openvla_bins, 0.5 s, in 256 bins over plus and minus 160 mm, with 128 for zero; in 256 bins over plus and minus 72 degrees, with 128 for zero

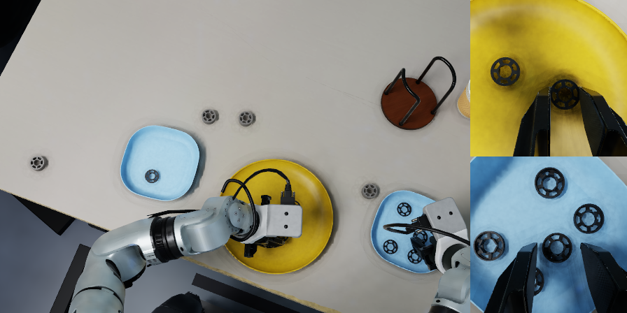R 324 138 1001, -17 -19 97, 94 -32 10, 34. L 77 133 1003, 57 28 77, -6 95 -30, 23. Camera 1017, 0 -29 -96

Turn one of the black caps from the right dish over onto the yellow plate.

128 128 128 128 128 128 111 128 128 128 128 128 128 50
